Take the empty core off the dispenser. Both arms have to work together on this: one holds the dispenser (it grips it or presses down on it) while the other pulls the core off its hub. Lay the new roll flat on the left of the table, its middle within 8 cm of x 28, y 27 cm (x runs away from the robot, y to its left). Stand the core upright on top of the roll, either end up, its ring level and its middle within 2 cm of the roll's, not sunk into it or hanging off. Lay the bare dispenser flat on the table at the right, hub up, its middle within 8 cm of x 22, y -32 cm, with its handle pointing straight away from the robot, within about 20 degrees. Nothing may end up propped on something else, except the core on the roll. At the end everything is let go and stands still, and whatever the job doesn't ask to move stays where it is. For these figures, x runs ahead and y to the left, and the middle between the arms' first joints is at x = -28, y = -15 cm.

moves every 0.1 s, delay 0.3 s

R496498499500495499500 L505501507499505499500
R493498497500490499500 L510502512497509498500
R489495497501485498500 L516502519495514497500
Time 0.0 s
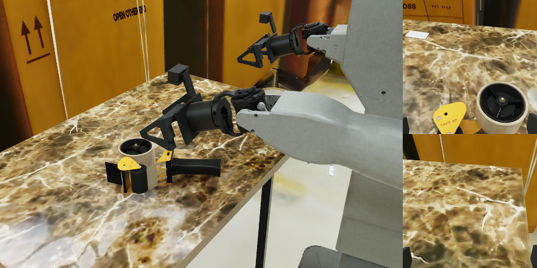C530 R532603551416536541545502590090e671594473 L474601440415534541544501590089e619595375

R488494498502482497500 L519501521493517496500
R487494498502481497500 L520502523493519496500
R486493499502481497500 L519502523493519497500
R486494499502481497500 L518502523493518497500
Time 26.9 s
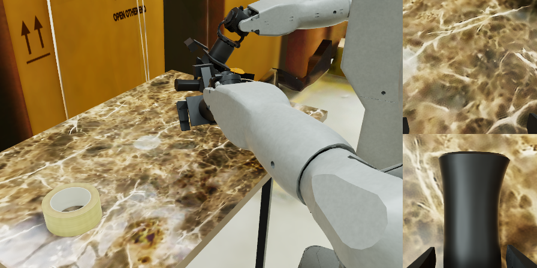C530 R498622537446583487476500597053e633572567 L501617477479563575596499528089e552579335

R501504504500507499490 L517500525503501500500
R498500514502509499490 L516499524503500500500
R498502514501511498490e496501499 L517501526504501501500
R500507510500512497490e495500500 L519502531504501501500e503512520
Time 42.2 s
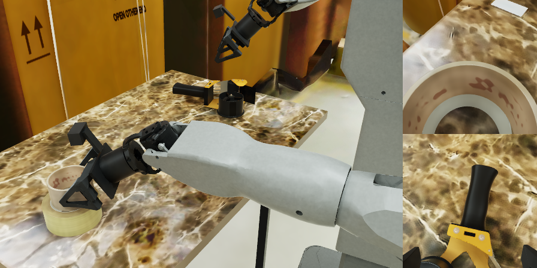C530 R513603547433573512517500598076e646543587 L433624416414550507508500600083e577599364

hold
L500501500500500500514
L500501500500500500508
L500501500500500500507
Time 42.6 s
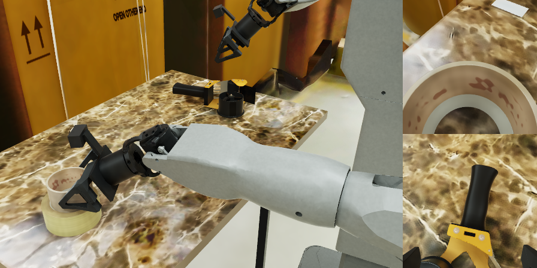C530 R513603547433573512517500598076e646543587 L433624416413549507508500600083e577599364

hold
L500498501
L500498501
hold
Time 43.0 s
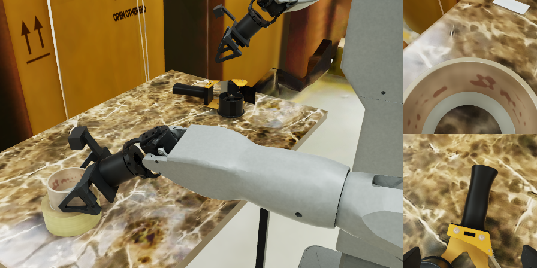C530 R513603547433573512517500598076e646543587 L433625416414550507508500600089e577599364

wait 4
L500489500
L500478500
L502467501
L502463498
L516471498
L529480497
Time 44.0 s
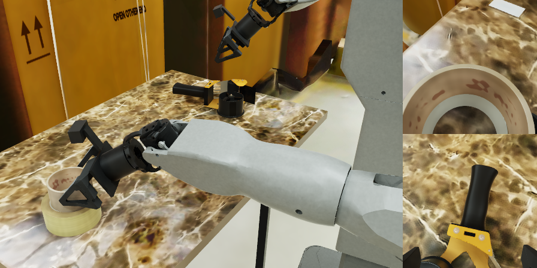C530 R513603547433573512517500598076e646543587 L434621417414550507509500600089e577599363

L533491497
L535498496
L532497497
L529495497
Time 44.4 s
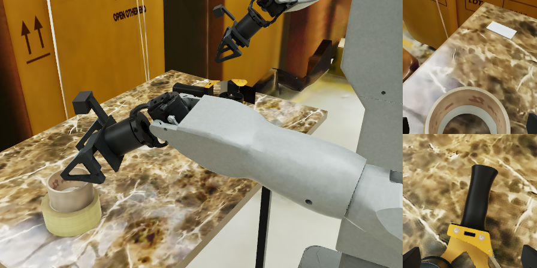C530 R513603547433573512517500598076e646543587 L439607416412548507508500600089e581598362

L523496497
L513498497
L511499497
L511498497e507495491
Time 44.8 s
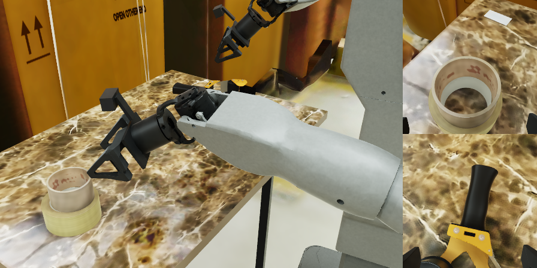C530 R513603547433573512517500598076e646543587 L450606415413549508509500600089e590597359

L512498497e507495489
L511500498
L508499498
L508498499
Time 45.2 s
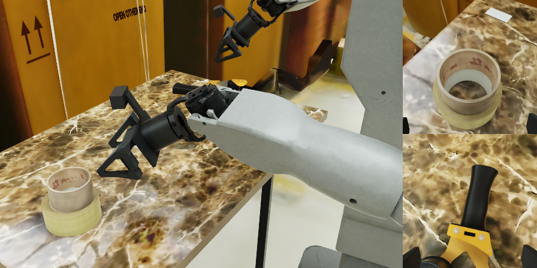C530 R513603547433573512517500598076e646543587 L454605415413550507508499600089e594596357

L509498499
L508499498
L505501498
L502501499e499498494
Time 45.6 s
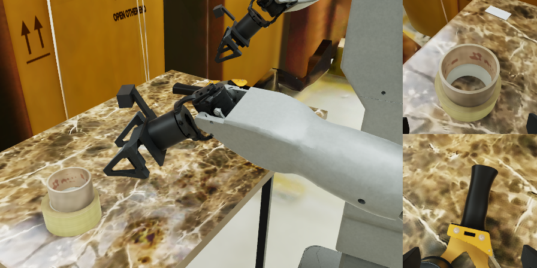C530 R513603547433573512517500598076e646543587 L457604414413550507508500600089e596595355

Le498498495
hold
hold
hold
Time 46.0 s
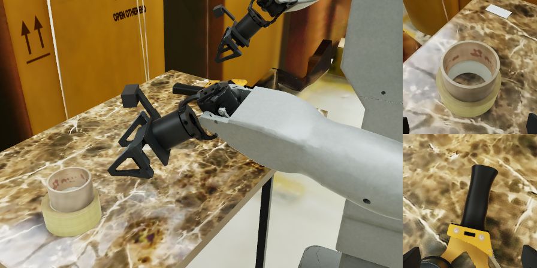C530 R513603547433573512517500598076e646543587 L459604414414550507508500600089e597594355

hold
hold
hold
hold
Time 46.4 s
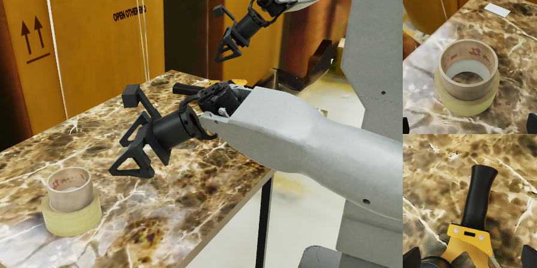C530 R513603547433573512517500598076e646543587 L459604414414550507508500600089e597594354

hold
hold
hold
hold
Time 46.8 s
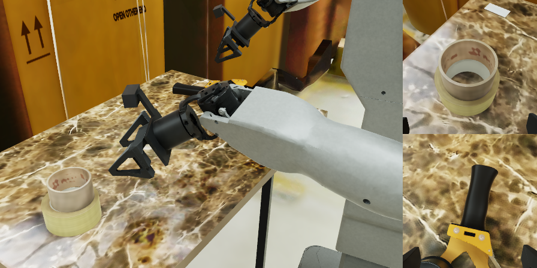C530 R513603547433573512517500598076e646543587 L459604414414550507508500600089e597594354

hold
hold
hold
hold
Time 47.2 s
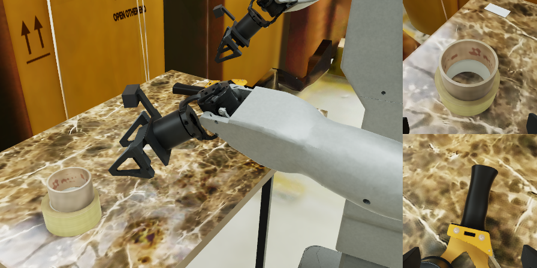C530 R513603547433573512517500598076e646543587 L459604414414550507508500600089e597594354

done
